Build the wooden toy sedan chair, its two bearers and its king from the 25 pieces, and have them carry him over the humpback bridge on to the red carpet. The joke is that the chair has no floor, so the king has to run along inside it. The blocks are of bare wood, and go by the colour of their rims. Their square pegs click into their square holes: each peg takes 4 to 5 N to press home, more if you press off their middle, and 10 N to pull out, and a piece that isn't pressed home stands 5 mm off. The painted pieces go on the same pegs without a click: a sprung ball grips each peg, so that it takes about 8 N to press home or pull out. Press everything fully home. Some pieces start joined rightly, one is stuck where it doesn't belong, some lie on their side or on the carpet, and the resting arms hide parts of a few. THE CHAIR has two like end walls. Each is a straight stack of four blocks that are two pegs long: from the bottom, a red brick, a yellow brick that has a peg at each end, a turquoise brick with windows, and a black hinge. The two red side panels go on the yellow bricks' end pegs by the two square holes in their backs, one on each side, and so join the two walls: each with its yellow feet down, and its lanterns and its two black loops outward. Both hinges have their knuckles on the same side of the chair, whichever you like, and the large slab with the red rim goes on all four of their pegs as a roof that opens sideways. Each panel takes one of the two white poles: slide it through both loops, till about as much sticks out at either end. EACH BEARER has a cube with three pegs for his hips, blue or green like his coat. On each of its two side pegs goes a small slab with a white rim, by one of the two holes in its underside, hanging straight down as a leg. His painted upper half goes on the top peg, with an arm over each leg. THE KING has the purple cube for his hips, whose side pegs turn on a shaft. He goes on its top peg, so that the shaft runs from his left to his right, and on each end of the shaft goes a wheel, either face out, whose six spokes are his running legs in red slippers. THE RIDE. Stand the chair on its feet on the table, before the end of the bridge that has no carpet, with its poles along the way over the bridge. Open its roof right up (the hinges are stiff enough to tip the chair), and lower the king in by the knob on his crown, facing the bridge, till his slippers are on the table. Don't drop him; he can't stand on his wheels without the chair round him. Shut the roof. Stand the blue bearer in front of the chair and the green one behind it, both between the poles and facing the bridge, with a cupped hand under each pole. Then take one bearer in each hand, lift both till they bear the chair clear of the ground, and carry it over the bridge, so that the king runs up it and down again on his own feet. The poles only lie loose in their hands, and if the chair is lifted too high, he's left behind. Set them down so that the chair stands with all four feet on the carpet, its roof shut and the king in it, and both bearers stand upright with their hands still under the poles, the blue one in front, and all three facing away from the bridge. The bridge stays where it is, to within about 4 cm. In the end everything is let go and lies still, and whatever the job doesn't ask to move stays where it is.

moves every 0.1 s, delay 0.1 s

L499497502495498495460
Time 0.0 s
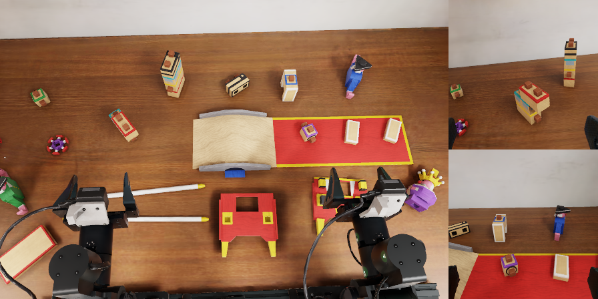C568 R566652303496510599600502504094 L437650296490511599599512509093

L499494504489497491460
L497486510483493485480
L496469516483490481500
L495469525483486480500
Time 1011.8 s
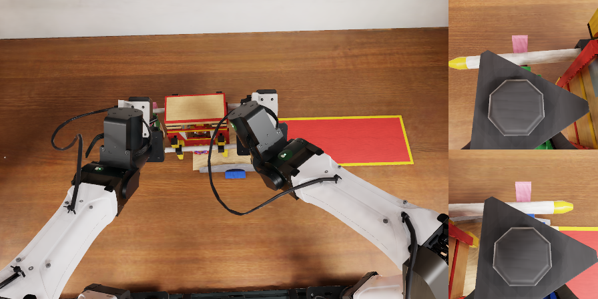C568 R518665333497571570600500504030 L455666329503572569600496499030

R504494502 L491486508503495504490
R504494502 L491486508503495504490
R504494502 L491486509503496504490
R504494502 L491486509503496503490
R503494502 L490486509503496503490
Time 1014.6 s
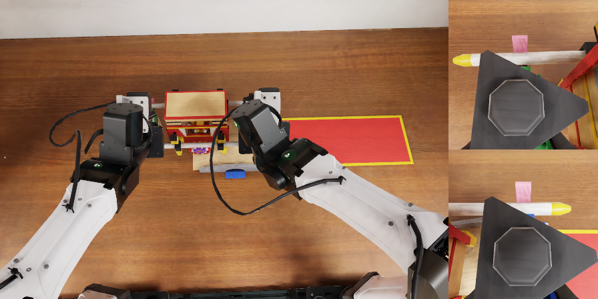C568 R519663334497570571600501504030 L454663330501571571600498501030

L495498502
L496498502
R503500500 L499498502
R506500500 L503498502
R509500500 L505498502
R510499501 L508498502
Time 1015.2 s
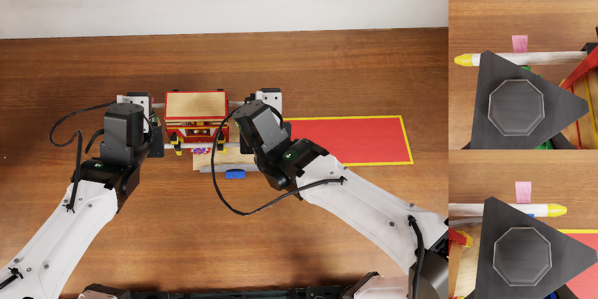C568 R520664334498570572600500503030 L455663330500570571600499501030

R509499500 L508499502
R508500500 L508500502
R507501500 L508502502
R507502499 L507503502
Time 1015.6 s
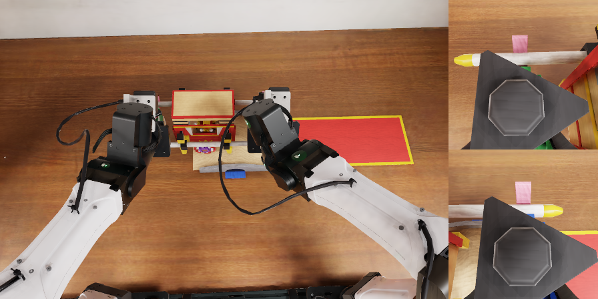C568 R524663334499569572600500502030 L458662331500569572600499500030

R507503499498498501490 L508505501
R506503499498498501490 L509505501
R505504499498497501490 L509506501
R505505498498497501490 L509507501
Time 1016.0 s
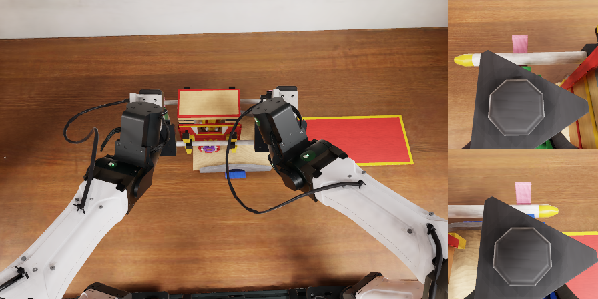C568 R528662335500569573600499501030 L461661331500569573600500501030

R505505498498497502490 L509507501
R505505498498497502490 L509507500
R505505498498497502490 L509507500
R505505498497497502490 L509507500
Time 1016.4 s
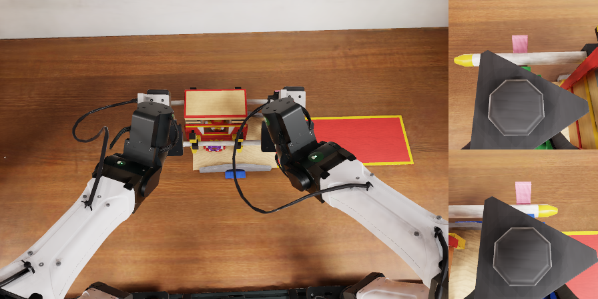C568 R532663335500569573600499500030 L464662331500569572600499501030

R504504498498497502490 L509507501
R504504499498496502490 L509507501
R504505498498496501490 L509506501
R504505498498496501490 L509506500
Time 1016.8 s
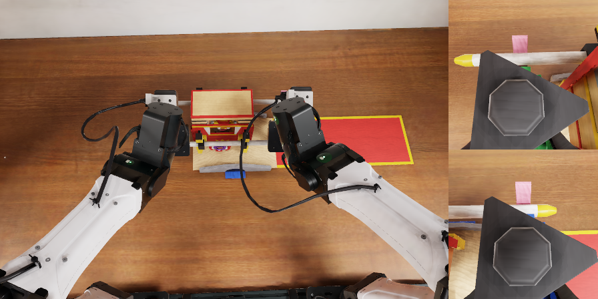C568 R535663335500569573600499500030 L468662331500569572600499501030

R504505498498496502490 L509506501
R504504499498496502490 L509506500
R503504499497496502490 L509506500
R502504499498496502490 L508506500
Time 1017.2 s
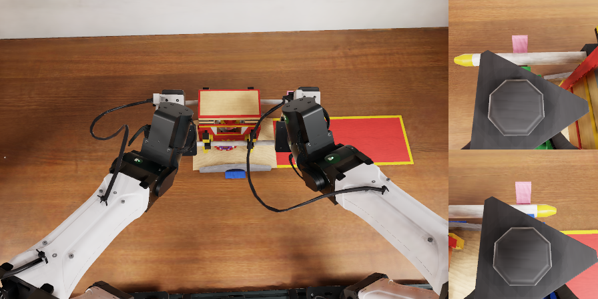C568 R539663335501569573600499500030 L471662331500569572600499501030

R502503498498496502490 L508505501
R503503498498496502490 L508505501
R503503498498496503490 L508504501
R503503498498496503490 L508504501
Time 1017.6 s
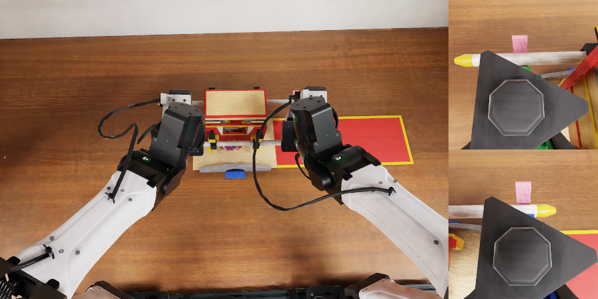C568 R542663335501569572600499500030 L475662331500569572600499500030

R502503499498496503490 L508504501
R501502499498496502490 L507504501499497501490
R501502499498496503490 L507503501499497501490
R502501499498496503490 L507503501499497501490
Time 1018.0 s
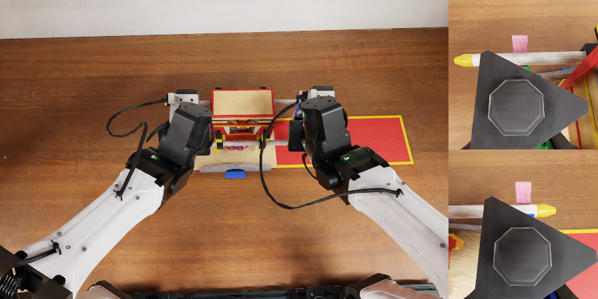C568 R546663335502569572600498499030 L478662332501570572600499500030

R502502499498496503490 L508503501
R502503499498495503490 L508504501
R501504498498495503490 L507504501500497501490
R501504498498495503490 L507504501500497502490
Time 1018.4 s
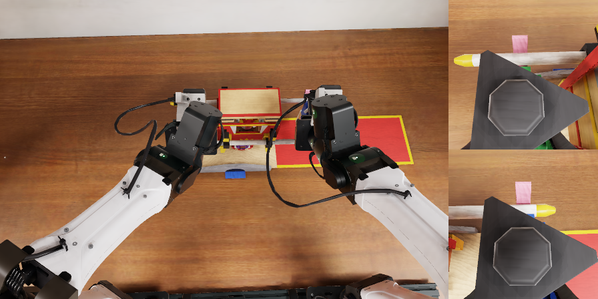C568 R550662335502569572600498499030 L482662332501570572600498500030

R500503499498495503490 L506504501499497502490
R500503500499495503490 L506504502499497502490
R500503499499495503490 L506504502500497502490
R501503499498495503490 L506504502500497502490
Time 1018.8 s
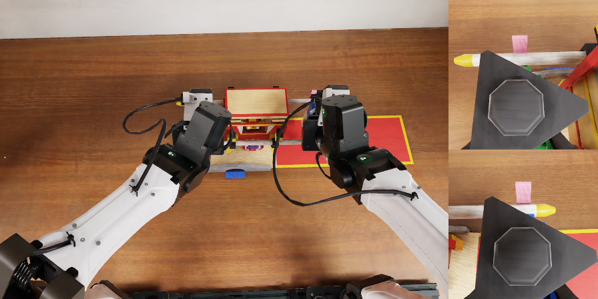C568 R553663335502569572600498499030 L485662332501570571600498500030

R500503499498495503490 L506504502500497502490
R500503500498495504490 L506504502500497502490
R500503499498495504490 L506504501500497502490
R500504499498495504490 L506504501500497502490
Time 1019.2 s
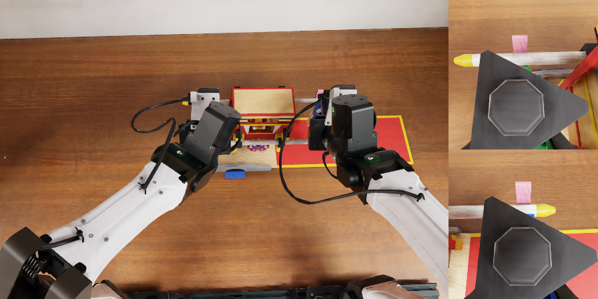C568 R557662336502569572600498499030 L489662332502570572600498500030

R500503499499495503490 L506504501500497502490
R499503499499494503490 L506504502500497502490
R499503500499494504490 L506504502500497503490
R499503500499494504490 L506505502500496503490
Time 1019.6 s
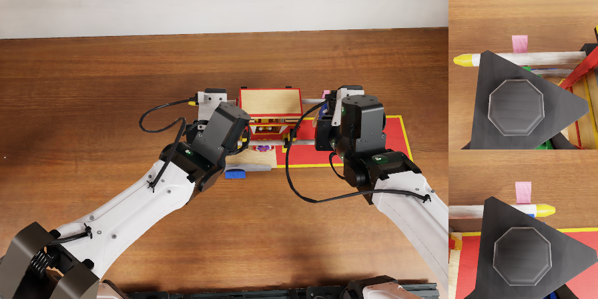C568 R560663335503569572600498498030 L492662332502570572600497499030

R499503500499494504490 L505505502500496503490
R498503500499494504490 L505505502500496502490
R498503500499494504490 L505504502500496502490
R498503501499494504490 L504504502500496502490
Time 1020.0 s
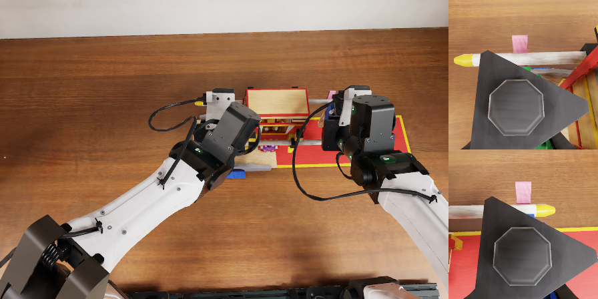C568 R564663335503570572600498498030 L496662332502570571600498500030

R498503501499494504490 L505504502501497502490
R498503501499494504490 L505505502501497502490
R495503501500494504490 L502505502500496503490
R495503501500494504490 L502505502500496503490
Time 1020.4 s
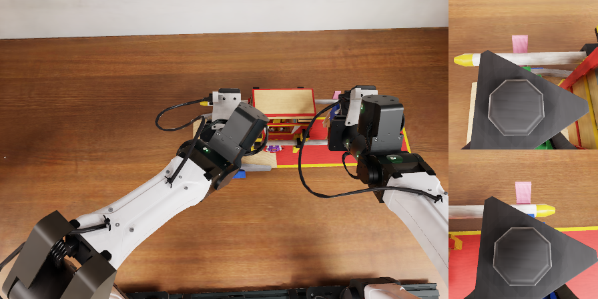C568 R567663335503570571600497498030 L499662332502570571600497500030

R495503500499494504490 L502505502501496503490
R494503500499494505490 L501505502501497503490
R494503501499494505490 L502505502501497503490
R495503500499494505490 L503505502501497503490
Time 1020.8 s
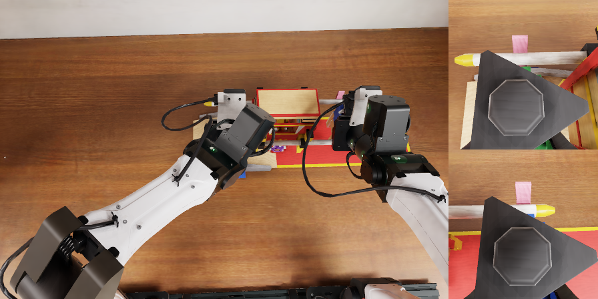C568 R569663336503570572600497498030 L501662332502570571600498500030

R495504500499494504490 L502505502500497502490
R492504500499494504490 L499505502500497502490
R489503501499494505490 L497505502500497503490
R488503501500494505490 L496505502500497503490
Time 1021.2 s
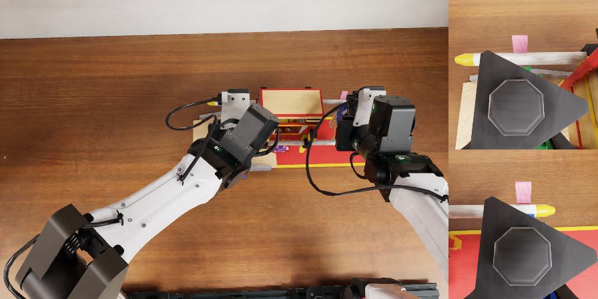C568 R571664335503570571600497498030 L503662332502570571600497500030

R488503501500494505490 L496505502500497503490
R488503501499494505490 L496505501500497503490
R489502501499495505490 L496505501500497503490
R489502501499495505490 L496505501500497502490
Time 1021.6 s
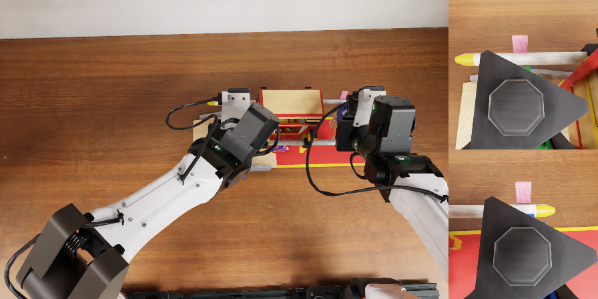C568 R571664335503570572600497498030 L503662332502570571600498500030

R489502501499495505490 L496505501501497502490
R488502501499495505490 L496505501501497503490
R488502501499495505490 L496505501500497503490
R490502501499495504490 L496505501500497503490
R490502501499495504490 L496505501500497502490
R490502501499495504490 L497505502500497502490
R490502501499495504490 L497505501500497502490
R490502501499495504490 L497505501501497502490
R490502501499495504490 L497505501501497502490
R490502501499495504490 L496505501500497502490
R490502501499495504490 L497505501500497502490
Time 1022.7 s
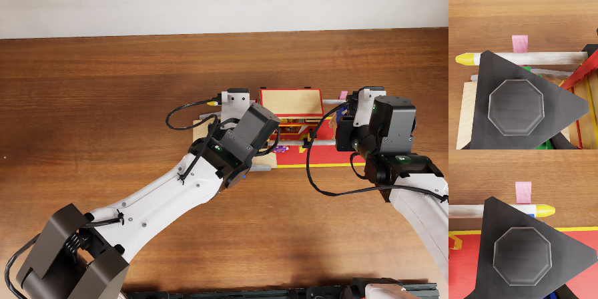C568 R571664336502570572600498499030 L503662332501570571600498501030

R490502501499496503490 L497505501500498502490
R491502501500496503490 L497505501500498502490
R493502501500497502490 L498505501
R494502501 L498505501
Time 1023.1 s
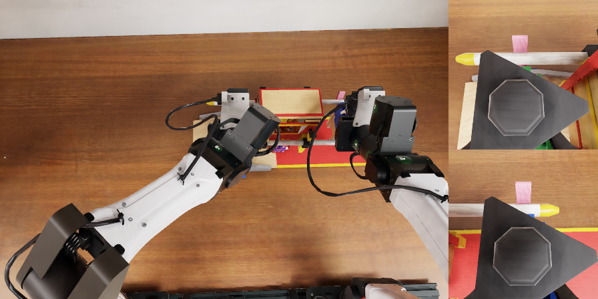C568 R570664336500570572600500501030 L502662332501570571600498501030

R495502501 L498505501
R495502501 L498505501
R495502501 L498505501
R496502501 L498505501
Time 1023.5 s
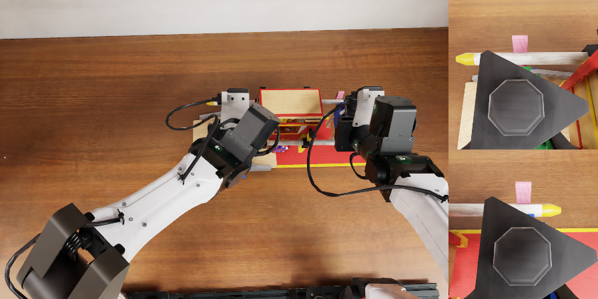C568 R569664336499570572600500502030 L502663332500570571600498501030

R496502501 L499503501
R497502501
R498502500
R498502500
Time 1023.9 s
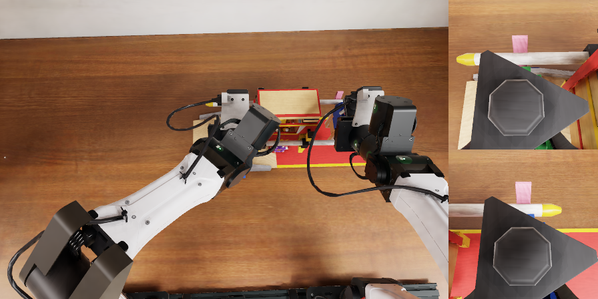C568 R569664336498570572600501502030 L502664333499570571600499502030

R498502501
R498502501
R498502500
R498502500
R498502501
R498502501
R499502501
R502502501 L503500500
R505503501 L506501500
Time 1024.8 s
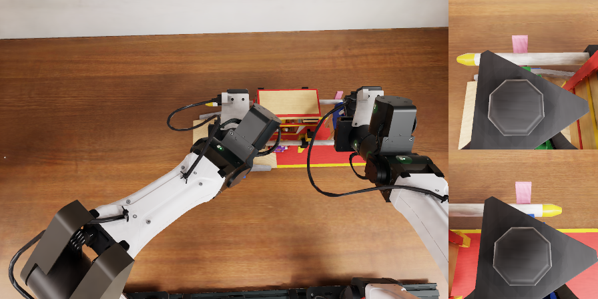C568 R569664336498570572600501503030 L502664333498570571600500503030

R508503501 L509501500
R510504501 L511501499
R510504501 L511501499
R510505501 L511502499
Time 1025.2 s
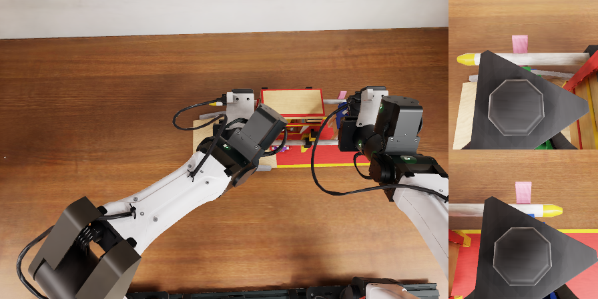C568 R571664336498570572600501503030 L505664333498570572600500503030

R510505501 L510502499
R509505501 L510502499
R509505501 L510502499
R509504501 L510502499
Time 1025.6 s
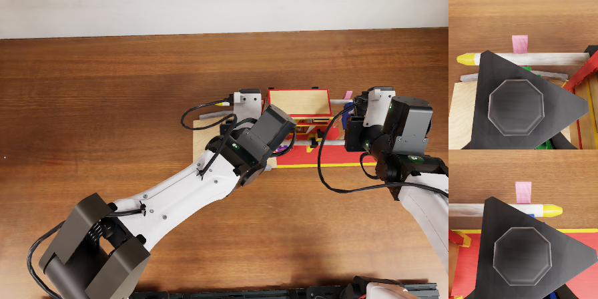C568 R575664336498570572600501502030 L508664333498570572600500503030

R509504501 L510502499
R509504502 L510502499
R509504502 L510501499
R509503502 L510501499
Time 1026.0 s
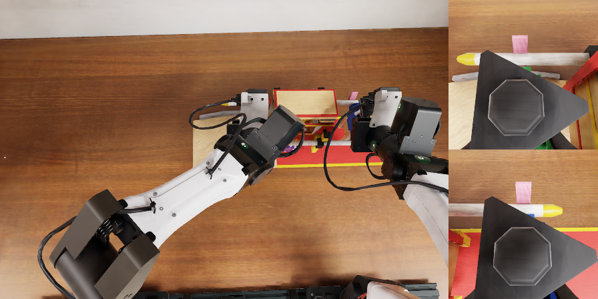C568 R578665336498570572600501502030 L512664333498570572600500502030

R509502502 L510502499
R509502503 L510502499
R509502503 L510502499
R509502504 L510502499
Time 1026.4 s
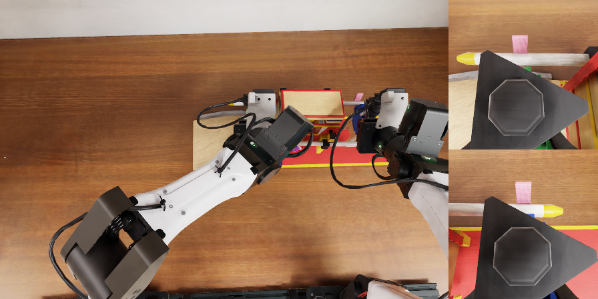C568 R582665335498570571600501502030 L515664333498570571600500502030

R510501504 L510503499
R509501505 L509502500
R509500505 L509502499
R510500505 L510502500
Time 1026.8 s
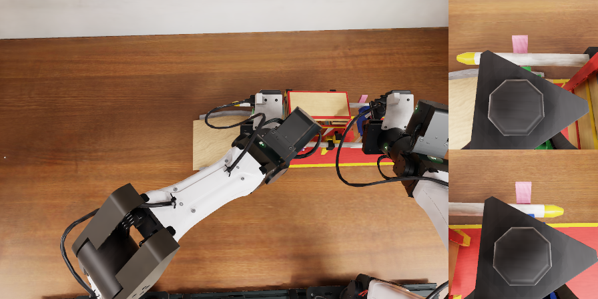C568 R585667335498571571600501502030 L518665333498570571600500502030

R511499506 L510502500
R511499506 L510503499
R510499506 L509503499
R510497507 L509502499
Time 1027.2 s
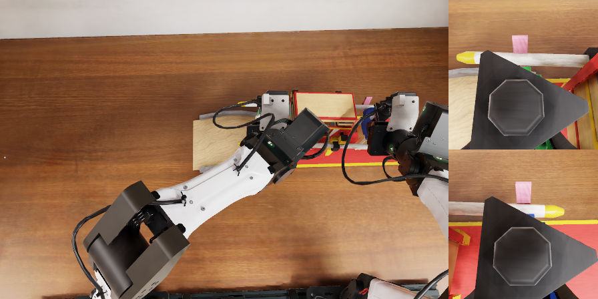C568 R588668335498571570600501502030 L522666334499570571600500502030

R510497507 L510502500
R511497508 L510503500
R511496509 L510503500
R511495509 L509503499
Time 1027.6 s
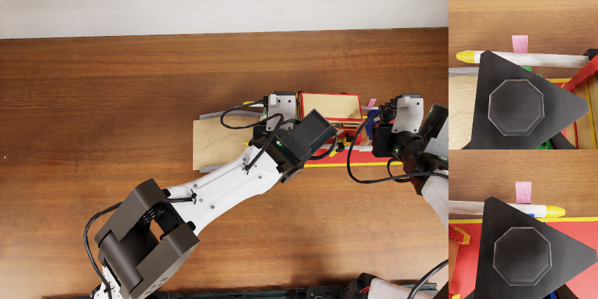C568 R591670334498571570600502502030 L525667334498570571600500502030

R511494509 L509502499
R511494509 L510502499
R511494509 L510502499
R511495509 L510502499
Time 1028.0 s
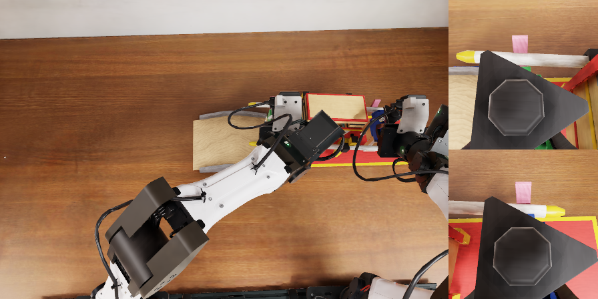C568 R595671334498571570600502502030 L529668334498570571600500502030

R512494509 L510502499
R511494509 L510502499
R511493509503499500490 L510502499
R511494509 L509502499
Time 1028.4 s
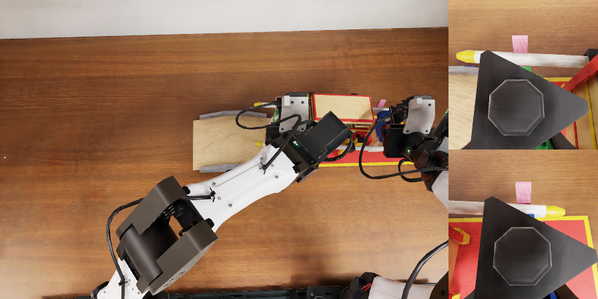C568 R598671335498571570600501501030 L532668334498570571600500502030

R511494509 L510502499
R512494509 L510501499
R512494509 L510502499
R511493509 L510502499
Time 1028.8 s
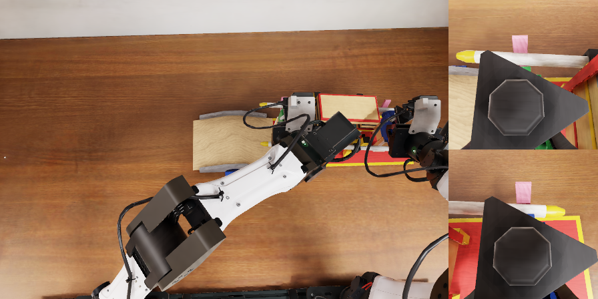C568 R601672335498571570600501501030 L535669334498570571600500502030

R511493508 L509502499
R511493508 L509502499
R511494508 L509501499
R511495507 L509501498
